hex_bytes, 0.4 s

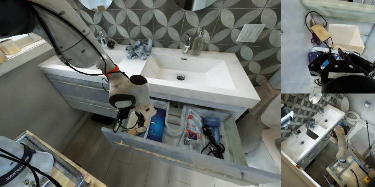R -20 625 361, 1 100 0, 18 0 98, 35. Camera 451, -4 71 70, 100 5 0

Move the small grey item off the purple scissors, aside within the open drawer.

81F7ED9337FF8017F69B5
